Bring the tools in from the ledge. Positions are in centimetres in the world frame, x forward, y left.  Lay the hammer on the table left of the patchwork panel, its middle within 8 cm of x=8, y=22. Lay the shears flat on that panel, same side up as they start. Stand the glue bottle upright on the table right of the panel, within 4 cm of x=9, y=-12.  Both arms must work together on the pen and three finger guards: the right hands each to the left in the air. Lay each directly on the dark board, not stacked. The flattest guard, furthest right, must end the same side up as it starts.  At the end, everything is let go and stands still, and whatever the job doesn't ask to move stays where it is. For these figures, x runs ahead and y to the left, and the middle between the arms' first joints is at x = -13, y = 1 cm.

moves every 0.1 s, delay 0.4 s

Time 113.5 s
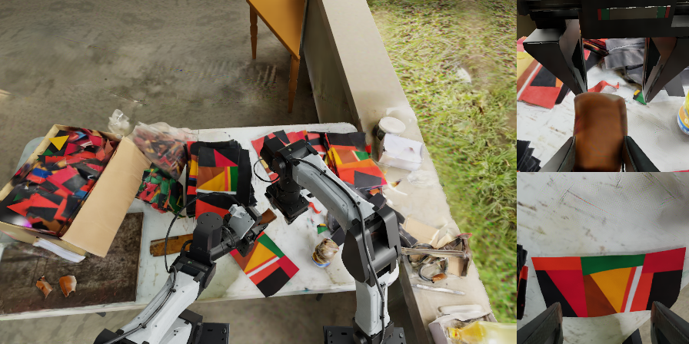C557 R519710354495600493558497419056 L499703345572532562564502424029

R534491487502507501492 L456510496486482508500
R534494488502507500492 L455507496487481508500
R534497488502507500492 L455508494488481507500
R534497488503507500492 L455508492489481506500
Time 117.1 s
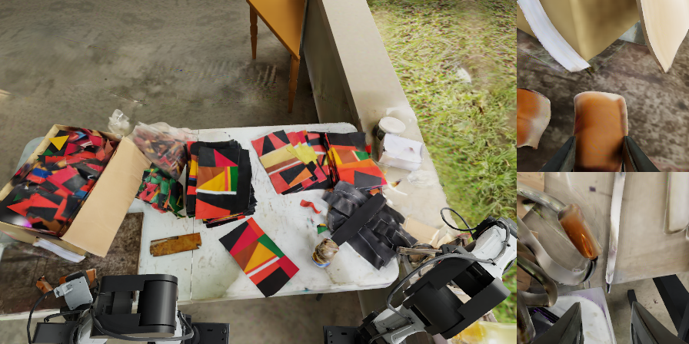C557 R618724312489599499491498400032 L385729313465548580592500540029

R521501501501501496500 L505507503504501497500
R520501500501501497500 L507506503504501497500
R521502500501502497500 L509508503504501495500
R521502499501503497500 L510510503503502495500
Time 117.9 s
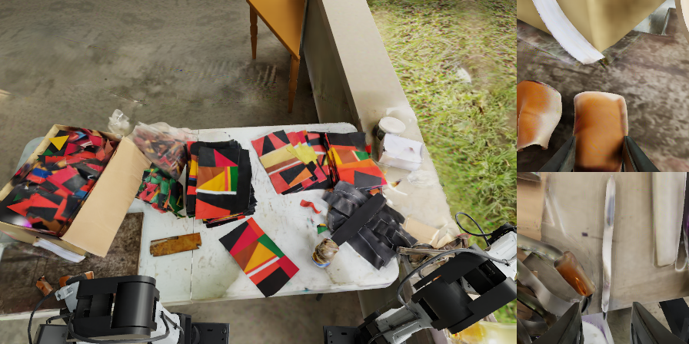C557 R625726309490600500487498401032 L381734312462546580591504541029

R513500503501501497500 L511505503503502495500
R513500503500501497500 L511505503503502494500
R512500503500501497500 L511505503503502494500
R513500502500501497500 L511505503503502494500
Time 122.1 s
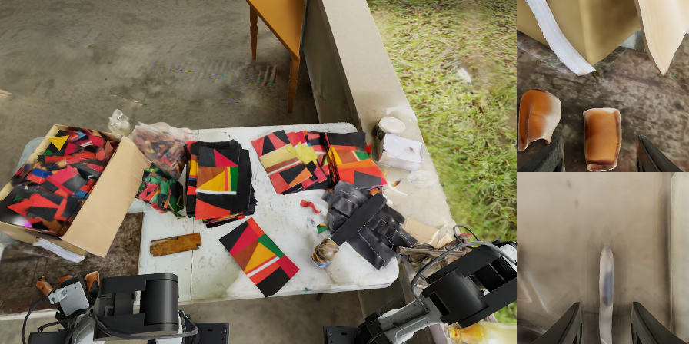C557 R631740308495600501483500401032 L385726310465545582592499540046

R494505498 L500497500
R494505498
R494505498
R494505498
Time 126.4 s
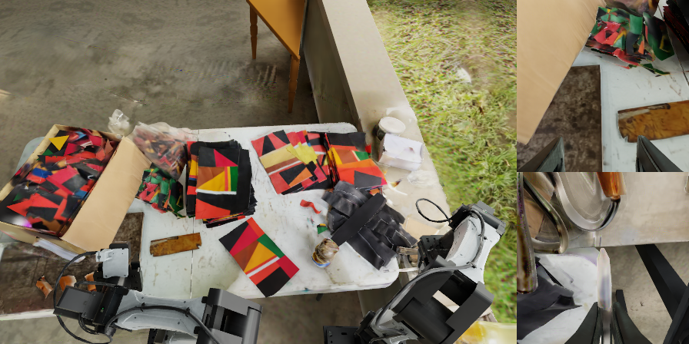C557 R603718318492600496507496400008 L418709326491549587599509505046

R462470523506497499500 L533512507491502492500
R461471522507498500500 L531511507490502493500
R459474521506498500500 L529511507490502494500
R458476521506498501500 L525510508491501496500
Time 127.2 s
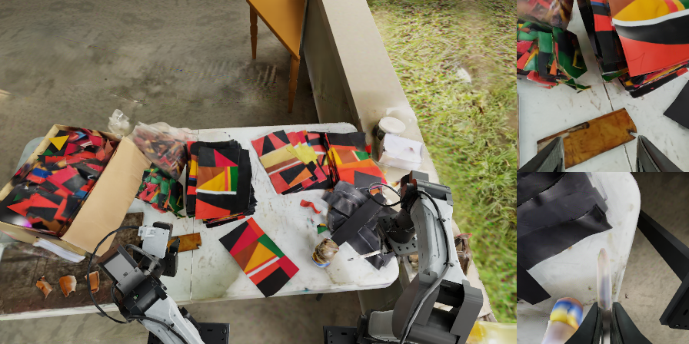C557 R578710327495600493525494403008 L444707335516556582598502480046

R456487525506497502500 L521494512498503502500
R456487525506497503500 L522494513498504502500
R455487526507497503500 L523495512499505502500
R455487527507497504500 L524494511500506502500
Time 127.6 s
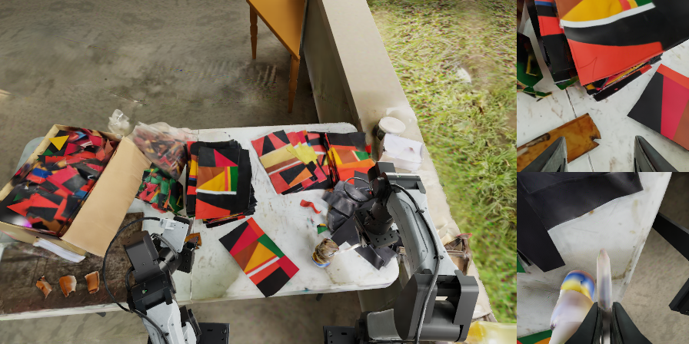C557 R565709332496600491534493406008 L456707337526559576595499468043

R453487527507496504500 L526493510501508502500
R453487526506496504500 L527492509502509501500
R452487525506495504500 L528493507502510501500
R453488524506495505500 L529493506503512501500
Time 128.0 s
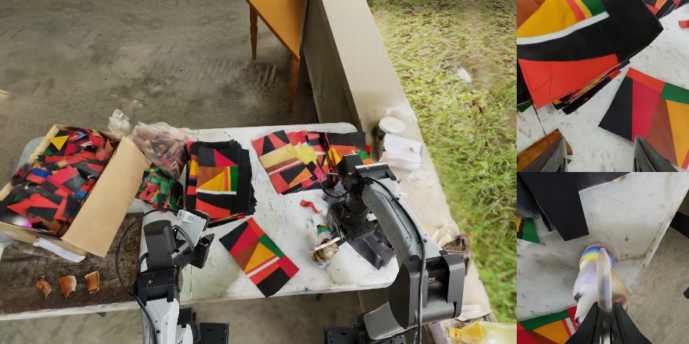C557 R552709337498600491541492409008 L467706338537562570589498455043

R453489523505495505500 L531493505503513501500
R454489522505495505500 L531492504504513500500
R465488517505497505500 L522493505504509500500
R468488513504497504500 L519492504504508500500
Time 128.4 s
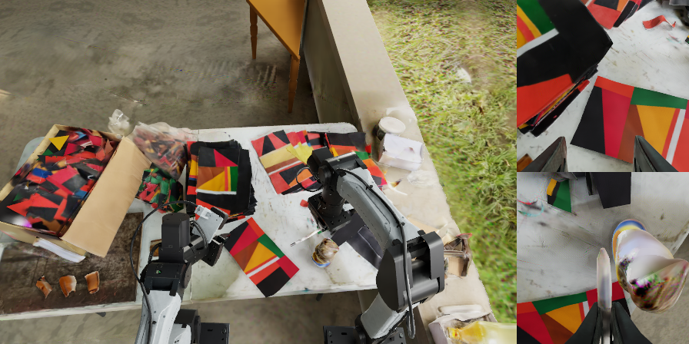C557 R539709343499600491549493413008 L477705338548562562581497441043

R471487512504498504500 L519493504504508500500
R470487512504497504500 L521492503504510500500
R473488508503498504500 L519493503504508500500
R478488506502498504500 L515494504503507500500
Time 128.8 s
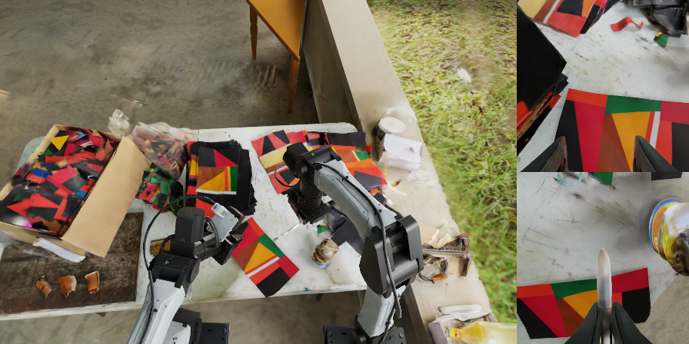C557 R530710348499600492554494416008 L485705338555563556573497432043

R480487505502499504500 L513494504504506499500
R482487505502499504500 L511495504503505499500
R482487503502499504500 L511495503503504500500
R482487503502499504500 L511495503503504500500
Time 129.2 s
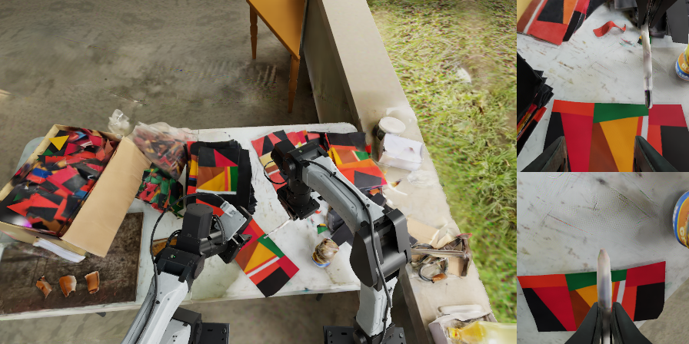C557 R523711351499600493557495418008 L490704338560562551567497425043

R481488503502499504500 L510495503503504500500
R483488503502499504500 L508496504503503500500
R486488501502500504500 L506496504503502500500
R488487500502500504500 L505496504503501500500
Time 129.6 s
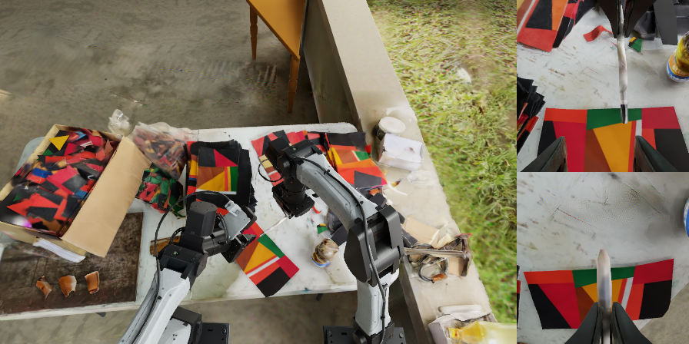C557 R520711353499600493559495419008 L493704338563562547562497422043

R489486500503500504500 L504496504
R489486500503500504500 L504496504
R489487500503500504500 L503497504
R491488500502501504500 L502497504
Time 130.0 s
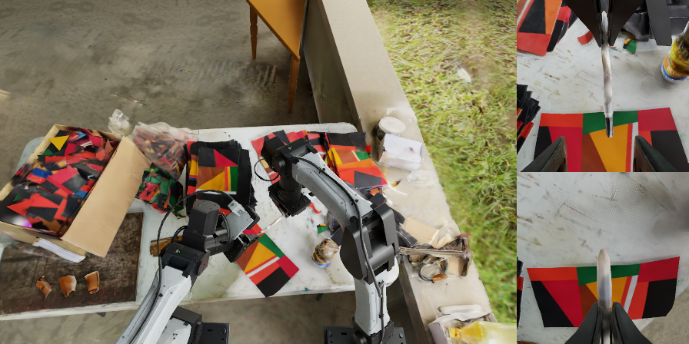C557 R518711353499600493560494420008 L495703338564561546561497420043

R495491500501501503500 L500499504
R498494500 L499500503
R500496499 L499500502
R500498499
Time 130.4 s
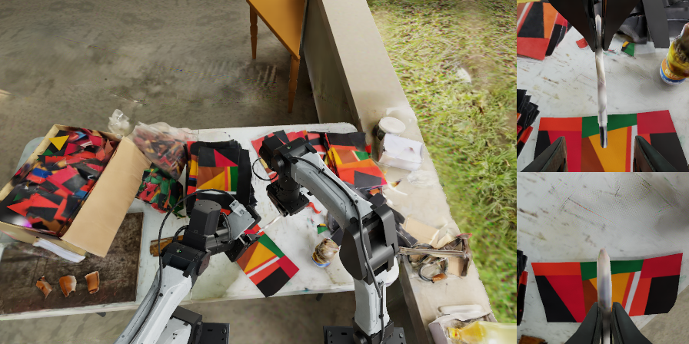C557 R516709354497600494560497420008 L496703338565560547559498420043

R501498500
R501498500
R501498500
R501498500
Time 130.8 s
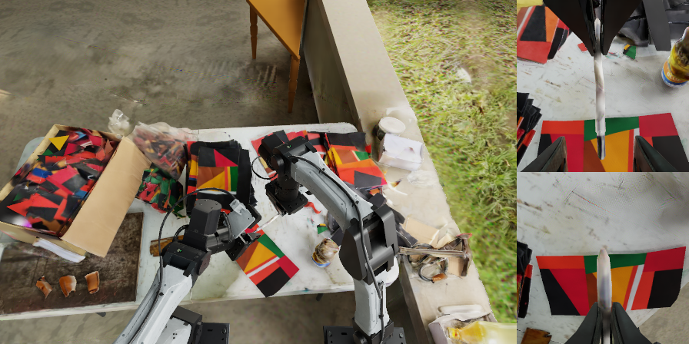C557 R515708353496600494560498420008 L496702339565560547560499420043

R501498500
hold
hold
hold
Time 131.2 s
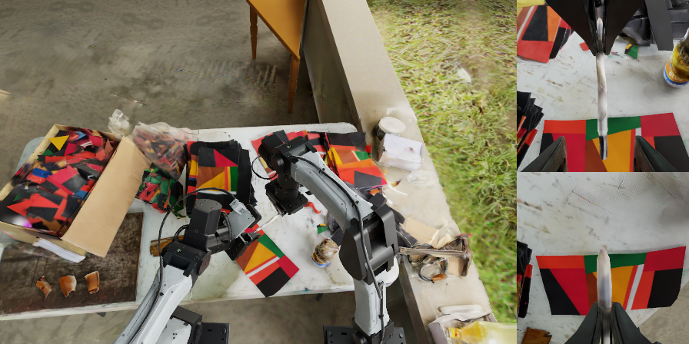C557 R515708353496600494559498420008 L496702339564560548560500420043

hold
hold
L506504503
L512508508
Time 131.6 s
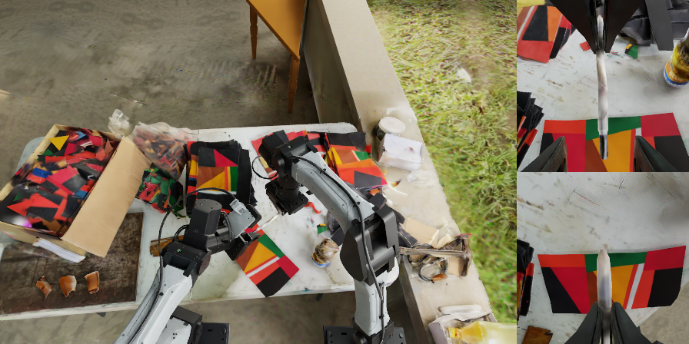C557 R515707353495600495560498420008 L496702339564560548560500420043

L517510512
L518510516
L516508516
L514506516502498498500
L508503511502498498500
L504500507
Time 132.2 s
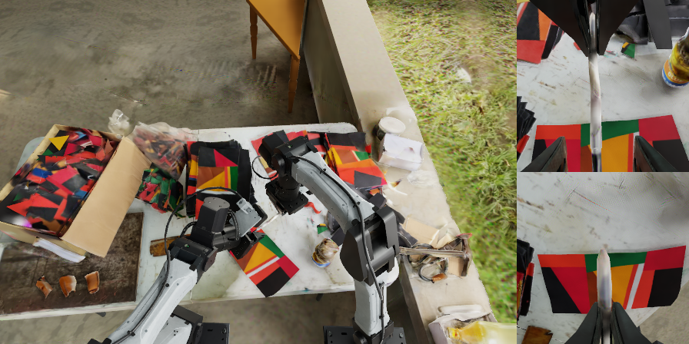C557 R515707353495600495560498420008 L500706341564562545558499419043

L501499504
hold
hold
L500502500
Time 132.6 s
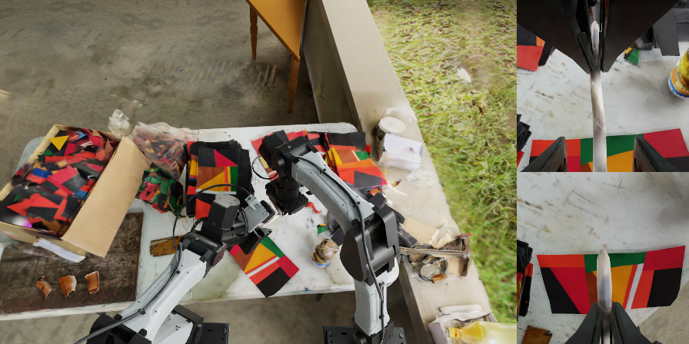C557 R515708353496600494560498420008 L504707344564561546559499419043

L499503500499499500495
L499504499499500500495
L499504499499500500490
L499504499499500500490
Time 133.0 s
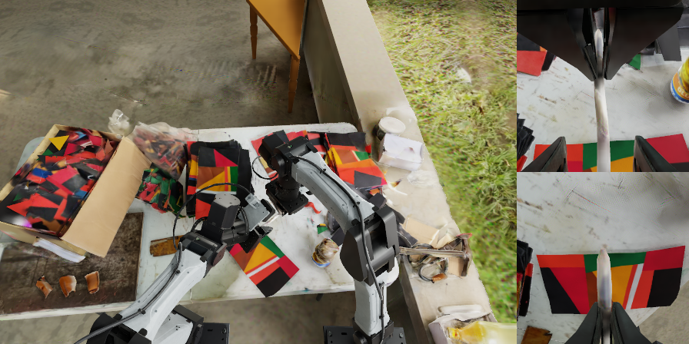C557 R515708353496600494560498420008 L504707345565560547559500419043

L499504498499500501490
L499504498499500501490
L499503499499500501490
L499503499499500501490
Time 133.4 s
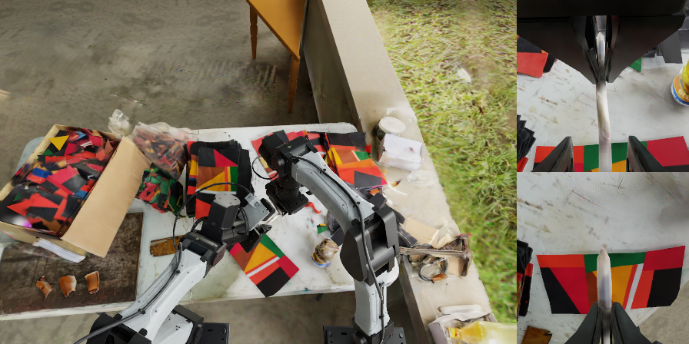C557 R515708353496600494560498420008 L504706345565559548560500420030

L499502499499500500491
L499501499499500500492
L499501499500500500494
R501500498 L500501499500500500495
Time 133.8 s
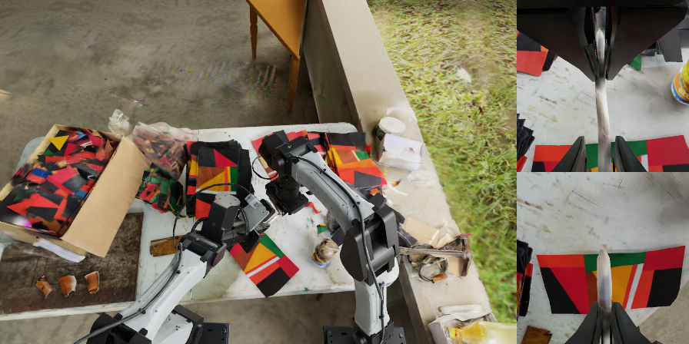C557 R515708353496600494560498420008 L504707345565560547560499420017

R501500498 L500501499500500500495
R501500498 L499501499500500500495
R501500498 L499501499500500500505
R501500498499500499524
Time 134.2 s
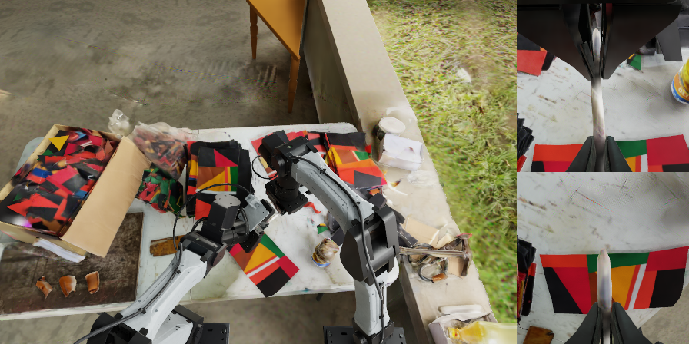C557 R515708354495600495560499420008 L504707345565560547560499420008

R501500498499500500524
R501500499500500500516
L501496501
L501496501
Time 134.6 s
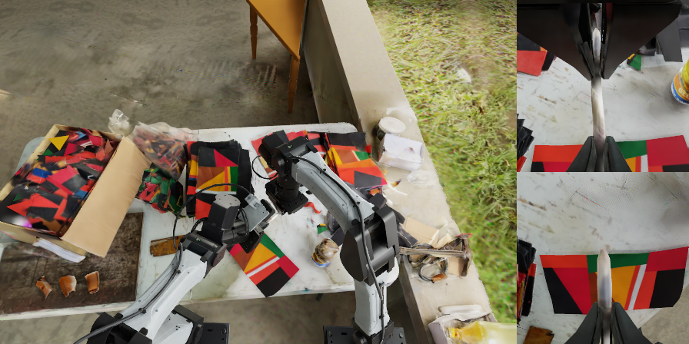C557 R515708354495600495560499420012 L504707345565560547560499420008

R499499502 L501496501
R510497510 L491493495
R521494517 L481491488
R532494519501501501500 L471492485500496500500
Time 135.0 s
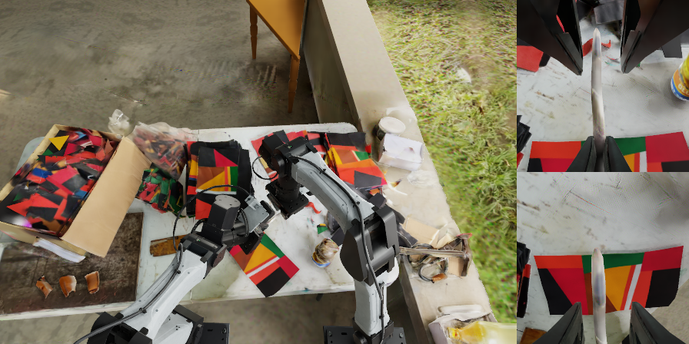C557 R516708353496600494559497420031 L504709344564561547560499420008

R539494518 L466498483498493501500
R541498507500502501500 L464505484495489502500
R541499498500502501500 L462508487494486502500
R540501492501503501500 L461509490493482502500
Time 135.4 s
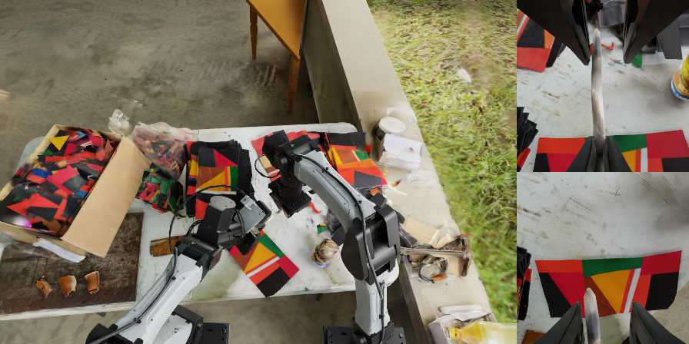C557 R519708355496600494559498419031 L500705343564559550561500421008

R538502494502503502500 L459510493493479503500
R538504495502504502500 L458510495493477502500
R538505497502504502500 L457511496493476502500
R538506497502504502500 L457512495493477502500
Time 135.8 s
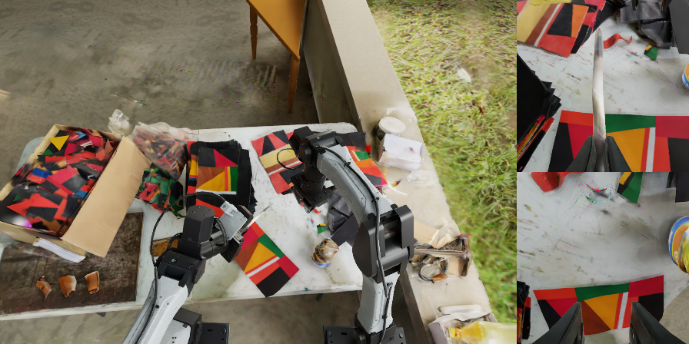C557 R535707356496600493553496415031 L487702339556558559572501431008

R538505496503504502500 L457512494493478502500
R537505496503504502500 L458513493494479501500
R538505496503503502500 L459513493495481501500
R538505497503503502505 L461515492495483500500
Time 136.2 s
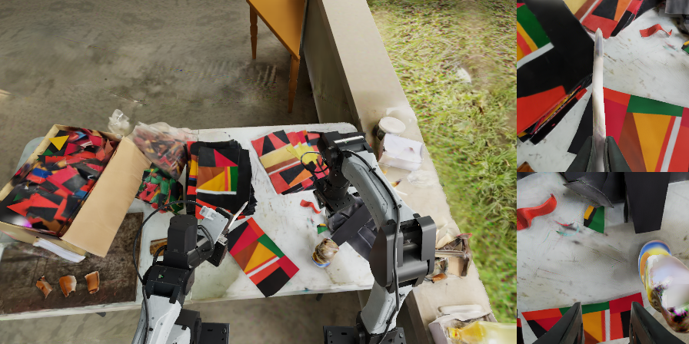C557 R547709354495600493548496412031 L476702338542560568585501447008

R538506496502503502505 L463515491496485500500
R538506495502503502500 L467514490498488500500
R538506495502503502500 L470514489499491499500
R538506495502503502500 L471513490499493499500
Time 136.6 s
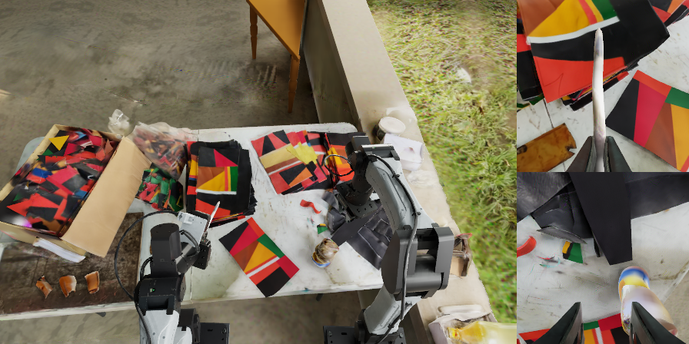C557 R561710351494600494541497409032 L461704336523562575595501470008

R538506495502503502500 L473513491500495499500
R539506495503503502500 L476514491501498499500
R539506495503503502500 L477515492501499498500
R539506495502503502500 L477516492502499498500
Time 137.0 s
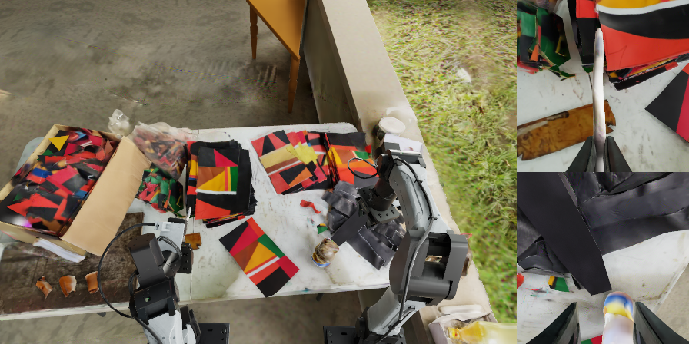C557 R576712348492600494533497405035 L445708333504563577600501494008

R539507495502503502500 L477514493503500498500
R539508496501503502500 L477513494504500499500
R541510497501503502500 L475510496505500500500
R542510499501503502505 L473510497506500501500
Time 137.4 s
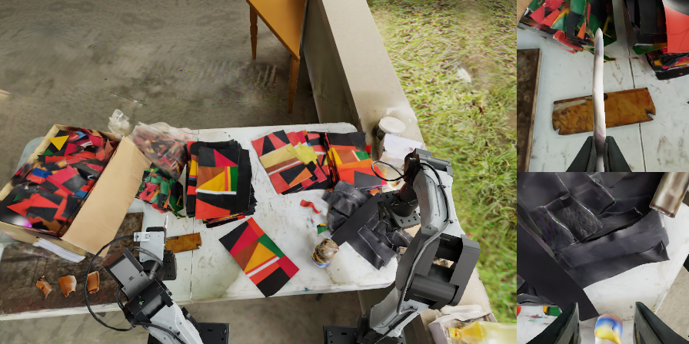C557 R589713345491599495526498403035 L435712329495564577600501506008

R543509500502503502505 L471509497506500502500
R544508500502503502500 L470511498506499503500
R544508499502503501500 L471511499506499503500
R544509498502503501500 L472515500506500504500
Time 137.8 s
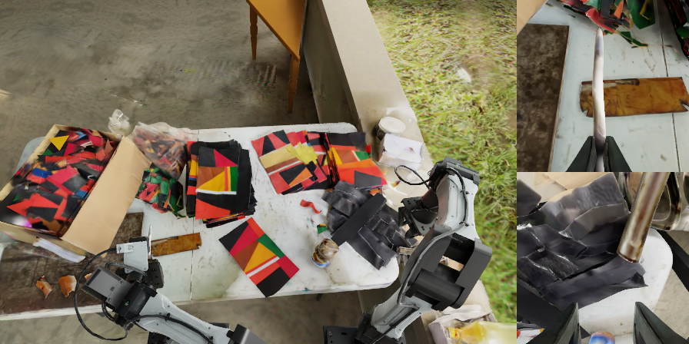C557 R603715341489599495518497402037 L423718324489564576599498516008

R543509497501504502500 L471517500506500504500
R544509497501504502500 L474521501505502504500
R542509496501504502500 L477521503505503504500
R528508497 L484512504505504505500
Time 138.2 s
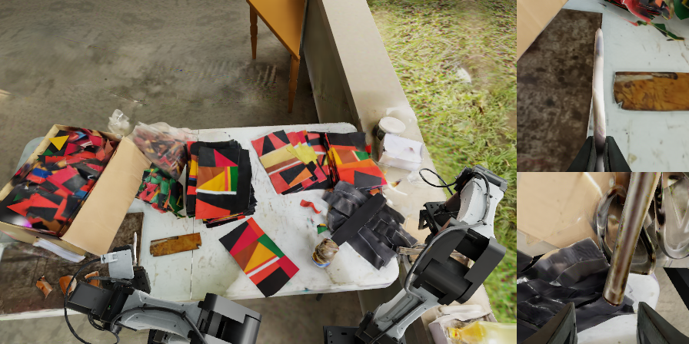C557 R617717338488599497511498401039 L413724322485564576598497522008

R523507497500501502500 L488508505505503505500
R521507498500501503500 L491506504505503504500
R523507499 L494508504505502502500
R521508497500502503500 L497508503504502500500
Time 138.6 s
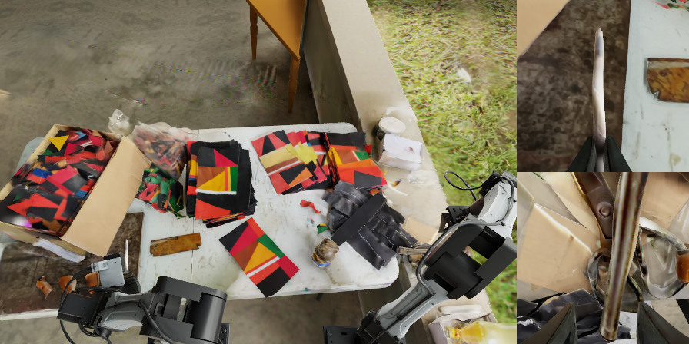C557 R630719337489599499504500400039 L406733320485564575597496522008

R516508498500501503500 L500506503504502500500
R513507499 L501504503504502500500
R512507500500501502500 L503504503504502499500
R512507500 L504505503504502499500
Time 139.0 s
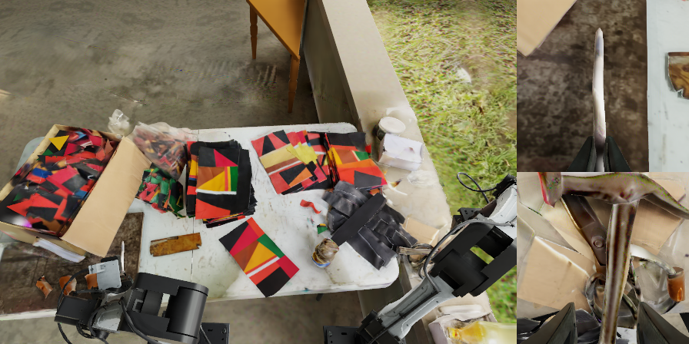C557 R637719336488599499502500400039 L403736320483563576598499522008

R511507500 L504505503504502498500
R512507499500501503500 L504505503504502498500
R510508499 L504503503504502498500
R507508500 L505502502504502498500
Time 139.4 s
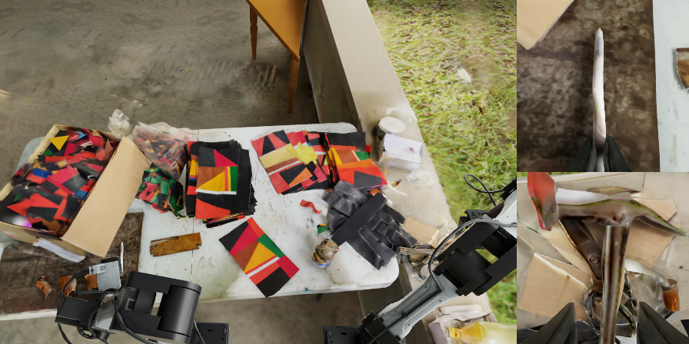C557 R640720335488599500501500400039 L402737321482562576598501522008

R504507501 L505502502503502498500
R503506502 L506501502503502497500
R503506502 L506501502503502497500
R503507502 L506501502503502497500
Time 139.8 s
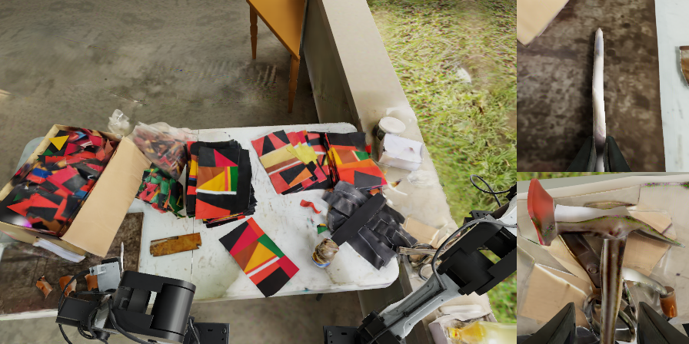C557 R642720334488599500499500400039 L402738321482562577598501522008

R502506502 L506501502503501497500
R502504501 L505501501502501498500
L503500501
hold
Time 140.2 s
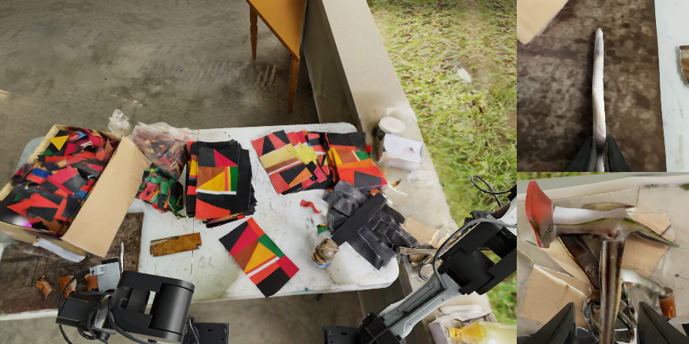C557 R643720334487599499499499400039 L402738321483561577598501521008

hold
hold
hold
R498505497500502500500 L500500500500500500518
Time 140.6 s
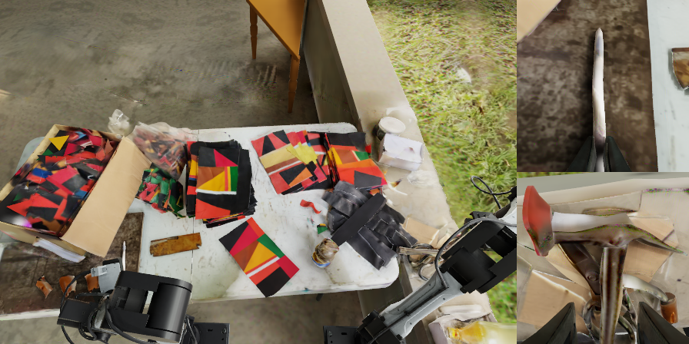C557 R643722335486599499500499400039 L403738321485560579598499520008

R498511494 L500501500500500500518
R497517492499504500500 L500501500500500499512
R498519492500504499500
R500519497501503497500 L500491497
R502518500502503496500 L500483494
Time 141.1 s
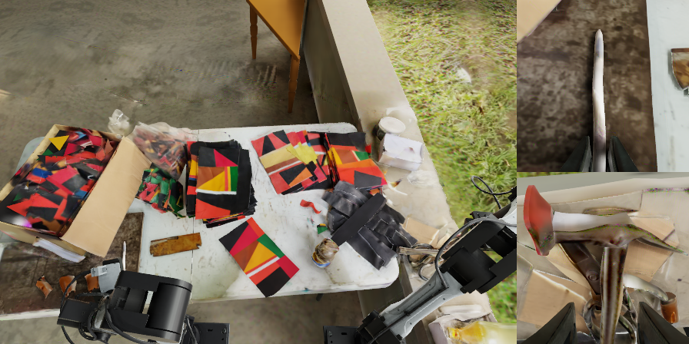C557 R643722334485599499499499400039 L403738321485560579598499520019

R504510502502502495500 L500483494
R505508503502502495500 L498479495
R504507502502502496500 L500480496
R502509501501502497500 L500479496
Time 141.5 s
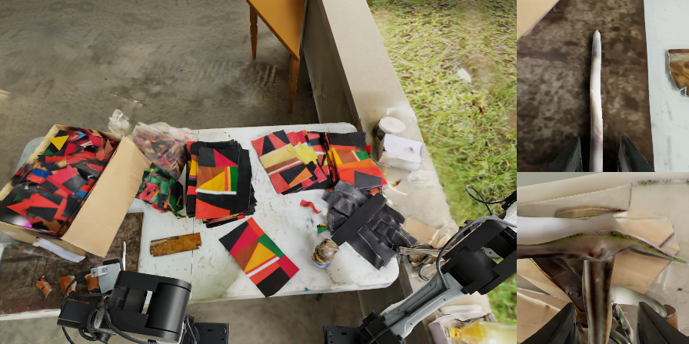C557 R641730331482598497498497400039 L404738321486559579598497520025

R501508500501502497500 L500480497
R501506500501502498500 L500486499
R501506500501502498500 L500487499
R501507500500502498500 L498486499
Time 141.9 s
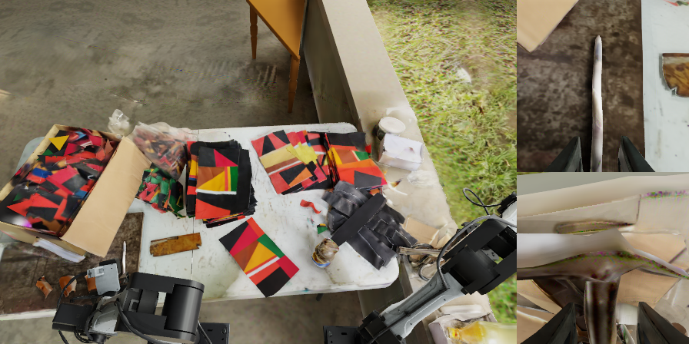C557 R642734332484599498498498400039 L404733319485560578598497521025

R500510500 L496484499501500503500
R499511499 L496483499501501504500
R499512499 L497484499501501503500
R499510499 L497486500501501503500
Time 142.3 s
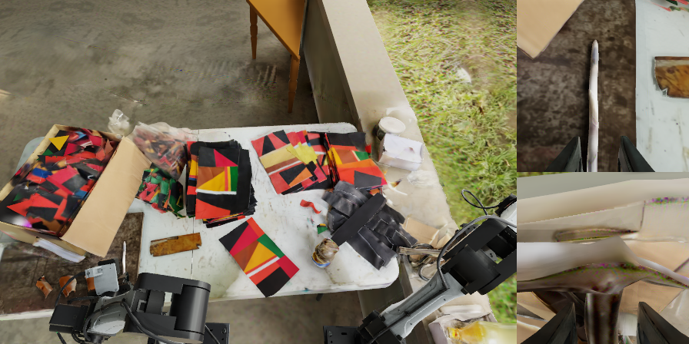C557 R642735332485599499498499400039 L405731318486561578598496520025

R499508499 L497489500
R499508499 L497491501
R499508499 L496491501501500503500
R498508499 L495491501501500503500
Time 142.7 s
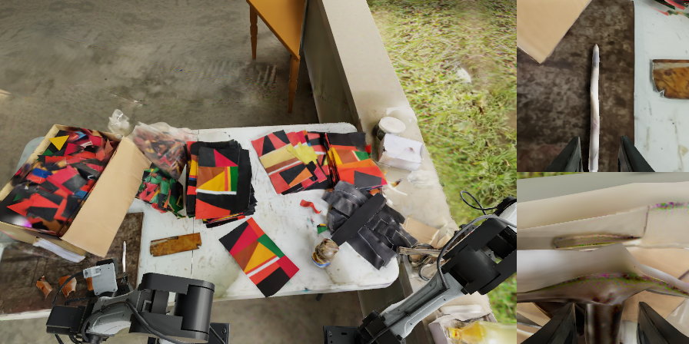C557 R642736332485599500498499400039 L405728317486560578598496520025

R498508499 L495491501501500503500
R498507499 L496492501
R498507499 L497495501
R498507499 L499498500
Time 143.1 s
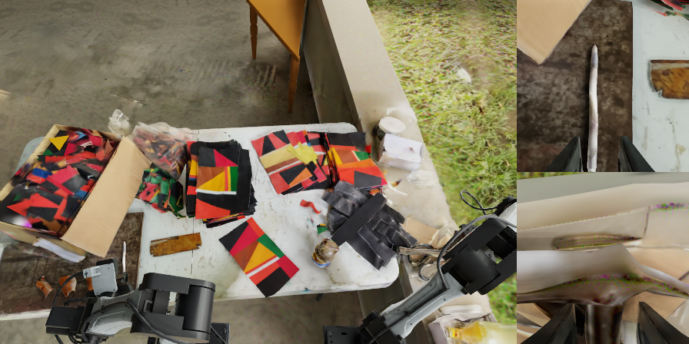C557 R642737332486599500498499400039 L405728317486560578598496520025

R498507499
R498507499
R498507499500502500461
R498507499500502500461
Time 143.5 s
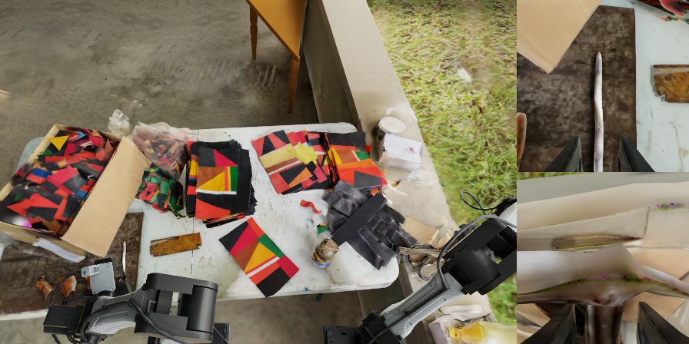C557 R642737332486599500497500400039 L404726318485560579598498520025

R497507498499501500477
R497507498499501501477
R497507498498501501477
R497507498
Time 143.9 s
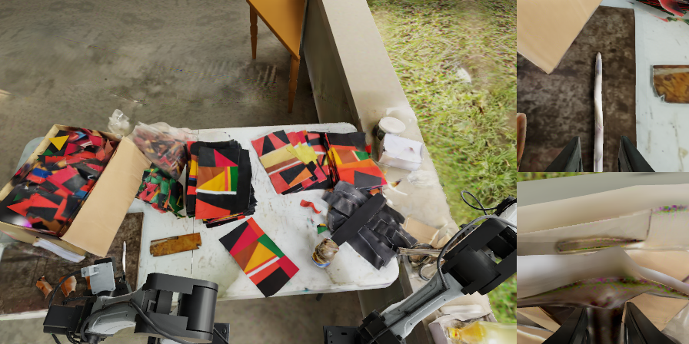C557 R643737333486599501497500400024 L404726318485559579598498520025

R497507498
R497507498
R497506498
R497507498
R497507498
R497507498
R497506498
R497493498
R497480498
R493467498
R489454498499499500490
R481448500500497499490
R473445501501496497490
R464443502502495496490
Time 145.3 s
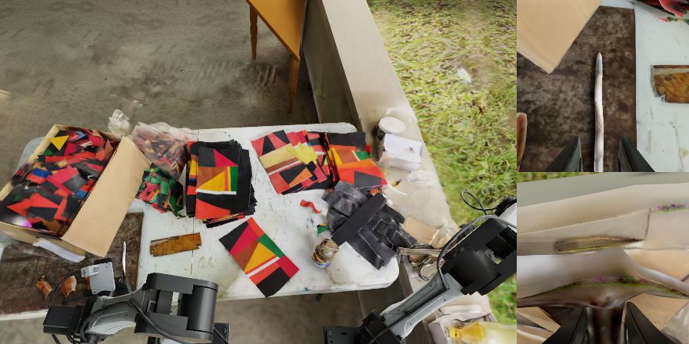C557 R642736332486599500496500400024 L404726318485559579598498520025

R457445502502495496490
R454451500501495497490
R454456498501495498490
R455459498501495498490
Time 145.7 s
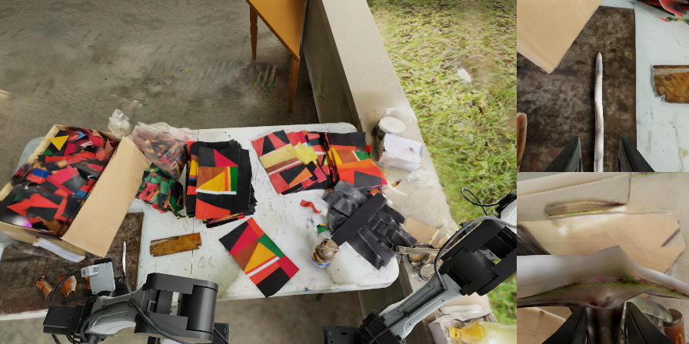C557 R637728332485599498498497400024 L404726318485559579598498520025

R456459497501495498490
R456459497502496497490
R456459497502496497490
R455460496501496498490
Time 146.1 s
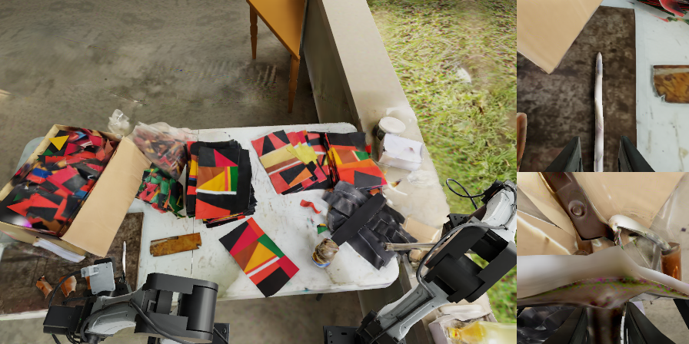C557 R626720332486599497504497400024 L404726318485559579598498520025

R456461495501496498490
R455464494501496498490
R454466493501496498490
R452471492501496498490
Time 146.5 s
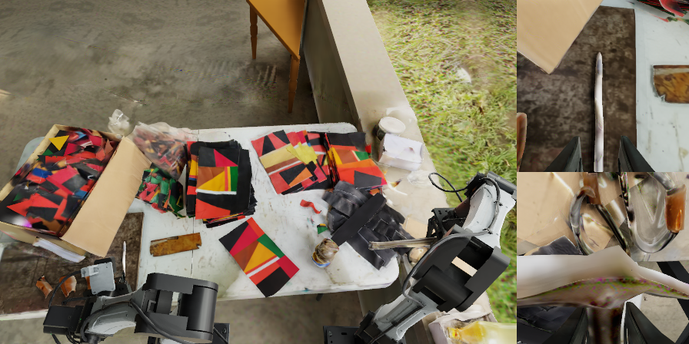C557 R613712333487599497509498400024 L404726318485559579598498520025

R451477492501496498490
R451481492501497498490
R453483492501497498490
R454484493501497498490
